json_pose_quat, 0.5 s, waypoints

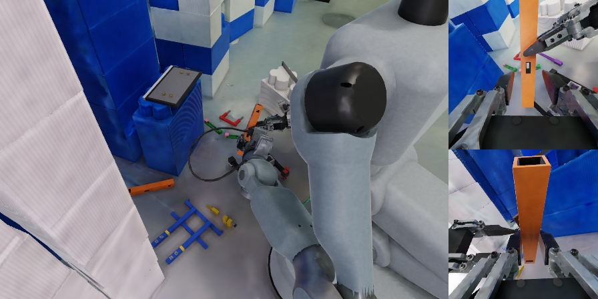R 351 -7 280, 59 80 -15, 68 -59 -43, 24. L 328 30 271, 68 -59 -43, -73 -61 -31, 43. Camera -143 566 1000, 50 -44 -75, -66 -75 0
{"right": {"position": [0.351, -0.007, 0.280], "rotation": [0.418, -0.735, -0.180, -0.502], "gripper": 0.024}, "left": {"position": [0.328, 0.030, 0.271], "rotation": [0.099, 0.728, -0.428, 0.526], "gripper": 0.043}}

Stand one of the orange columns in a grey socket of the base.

{"right": {"position": [0.335, -0.003, 0.262], "rotation": [0.385, -0.718, -0.351, -0.461], "gripper": 0.000}, "left": {"position": [0.272, 0.078, 0.304], "rotation": [0.097, 0.730, -0.428, 0.524], "gripper": 0.044}}
